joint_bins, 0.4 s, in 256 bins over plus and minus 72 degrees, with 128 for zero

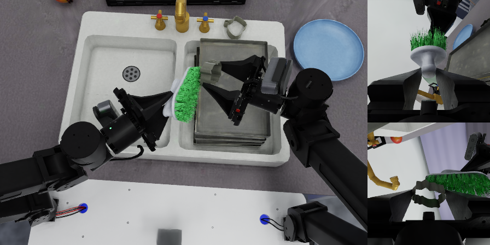R joints 15 69 32 34 -52 10, 278 -75 242, 33 94 -4, -91 33 25, 60. L joints -59 60 26 36 -11 -115, 217 10 244, 67 -74 0, -33 -29 -90, 23. Camera -14 -32 816, 31 2 -95, 7 -100 1

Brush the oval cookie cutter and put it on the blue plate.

128 128 128 128 128 128 56 128 129 128 128 125 128 0
